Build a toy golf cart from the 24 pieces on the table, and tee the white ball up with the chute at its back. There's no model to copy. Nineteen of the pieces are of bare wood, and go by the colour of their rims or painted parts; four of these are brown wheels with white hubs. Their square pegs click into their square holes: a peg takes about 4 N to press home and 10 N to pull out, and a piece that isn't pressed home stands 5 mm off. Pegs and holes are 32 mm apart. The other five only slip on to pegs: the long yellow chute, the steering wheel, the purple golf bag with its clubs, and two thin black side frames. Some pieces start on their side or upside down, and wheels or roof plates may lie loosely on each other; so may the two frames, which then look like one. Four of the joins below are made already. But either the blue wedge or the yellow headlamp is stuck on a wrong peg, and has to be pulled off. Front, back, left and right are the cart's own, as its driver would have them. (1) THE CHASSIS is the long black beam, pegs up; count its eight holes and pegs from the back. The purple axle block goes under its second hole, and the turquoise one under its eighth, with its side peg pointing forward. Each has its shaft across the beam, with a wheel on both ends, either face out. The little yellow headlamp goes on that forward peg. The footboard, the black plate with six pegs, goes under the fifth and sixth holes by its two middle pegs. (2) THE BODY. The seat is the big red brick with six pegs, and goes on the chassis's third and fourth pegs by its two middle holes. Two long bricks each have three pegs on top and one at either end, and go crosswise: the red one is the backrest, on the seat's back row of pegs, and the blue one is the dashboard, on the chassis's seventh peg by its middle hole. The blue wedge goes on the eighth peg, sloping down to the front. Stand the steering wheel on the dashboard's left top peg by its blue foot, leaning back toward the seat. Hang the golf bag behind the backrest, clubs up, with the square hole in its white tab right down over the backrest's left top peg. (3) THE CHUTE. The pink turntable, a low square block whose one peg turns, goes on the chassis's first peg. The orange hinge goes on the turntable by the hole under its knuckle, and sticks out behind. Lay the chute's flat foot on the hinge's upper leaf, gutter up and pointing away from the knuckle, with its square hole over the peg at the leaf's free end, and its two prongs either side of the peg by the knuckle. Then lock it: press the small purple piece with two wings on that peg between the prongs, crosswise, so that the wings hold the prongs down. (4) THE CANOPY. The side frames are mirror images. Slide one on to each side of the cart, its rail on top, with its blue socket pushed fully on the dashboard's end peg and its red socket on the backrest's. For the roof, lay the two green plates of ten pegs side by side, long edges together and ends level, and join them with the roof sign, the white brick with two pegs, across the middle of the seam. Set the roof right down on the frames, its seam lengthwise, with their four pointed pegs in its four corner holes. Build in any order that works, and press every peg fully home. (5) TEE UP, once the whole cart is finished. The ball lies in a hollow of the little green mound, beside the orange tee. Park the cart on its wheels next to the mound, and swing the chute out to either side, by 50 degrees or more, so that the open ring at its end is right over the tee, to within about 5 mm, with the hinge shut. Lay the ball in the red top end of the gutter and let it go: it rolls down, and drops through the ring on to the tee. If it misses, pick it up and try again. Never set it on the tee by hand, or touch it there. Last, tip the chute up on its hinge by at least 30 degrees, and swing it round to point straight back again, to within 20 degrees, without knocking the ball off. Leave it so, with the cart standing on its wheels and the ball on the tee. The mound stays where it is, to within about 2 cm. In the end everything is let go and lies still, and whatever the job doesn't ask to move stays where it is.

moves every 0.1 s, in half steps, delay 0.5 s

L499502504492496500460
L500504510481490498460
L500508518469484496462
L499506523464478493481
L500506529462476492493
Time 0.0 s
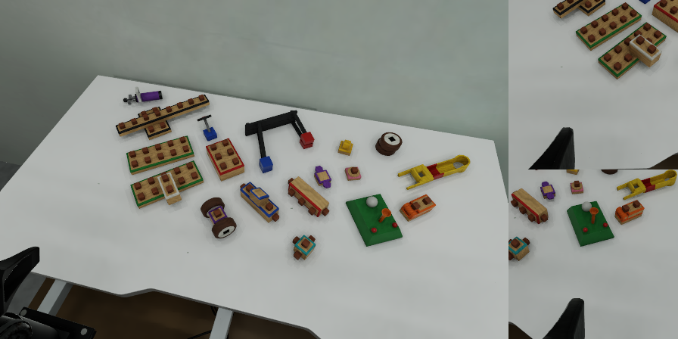C554 R569584254510563577599491494100 L425586284513563576598505478092

L500506531461474490500
L501506535463474487500
L502506538465472487500
L503506542467472486500
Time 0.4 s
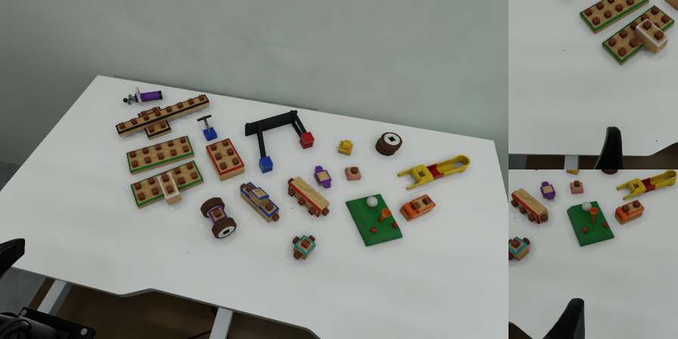C554 R569584254510563577599491494100 L424588286507576565599502486048

L501508547467470486500
L498510551467468488500
L497510554469466488500
L499512557472462485500
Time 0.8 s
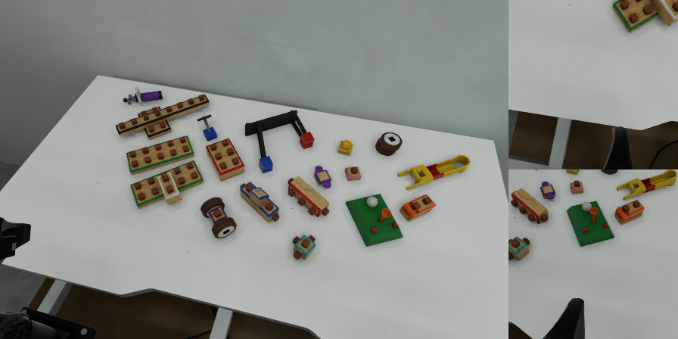C554 R569584254510563577599491494100 L424590291504588546600495502047

L500514559472462485500
L501518565474460485500
L500520567477458486500
L500522571481456486500
